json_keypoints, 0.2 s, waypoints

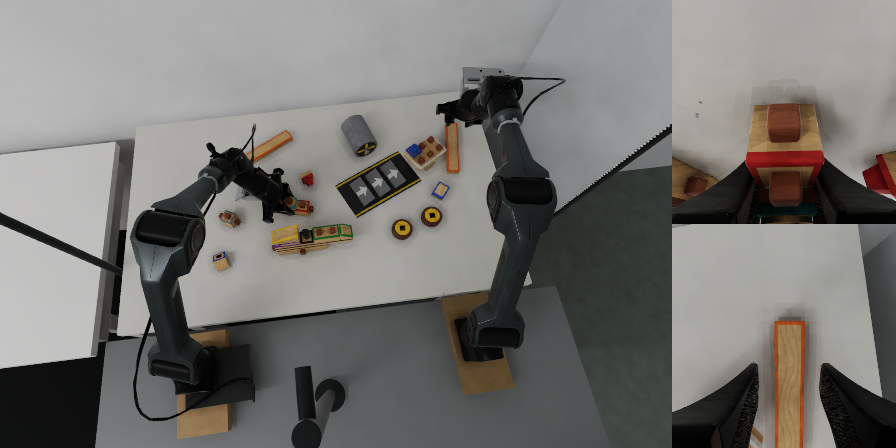R 543 -373 76, 25 -4 -97, -17 -98 -1, 48. L 369 93 18, -11 -49 -87, 97 -23 0, 31. Camera -46 -5 908, 37 -2 -93, -9 -100 -2
{"right": {"points": [513.3, -368.9, 192.6, 549.2, -339.9, 76.7, 537.4, -406.9, 76.3]}, "left": {"points": [382.7, 151.2, 122.0, 394.0, 86.8, 18.1, 344.3, 98.4, 18.1]}}

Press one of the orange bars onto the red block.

{"right": {"points": [519.2, -371.6, 163.0, 555.5, -342.3, 47.3, 544.8, -409.7, 47.0]}, "left": {"points": [382.2, 151.2, 122.5, 379.4, 90.3, 18.7, 359.9, 94.8, 18.5]}}
